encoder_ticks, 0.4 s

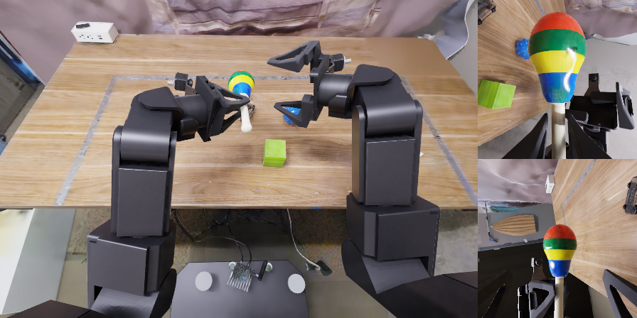R joints -20 5 5 -114 -77 -53 67, 561 -71 216, 48 82 -31, -16 -26 -95, 99. L joints 14 3 -12 118 69 54 -65, 522 2 202, 45 -84 -31, 18 -25 95, 22. Torso joints 13. Base. Camera 218 21 513, 50 -3 -87, -2 -100 2
1824,2107,2106,754,1173,1450,2807,99,2207,2085,1916,3387,2832,2657,1310,22,13,0,0,2048

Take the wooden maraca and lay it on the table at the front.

1826,2107,2106,754,1173,1450,2807,99,2210,2085,1915,3387,2831,2657,1310,0,13,0,0,2048
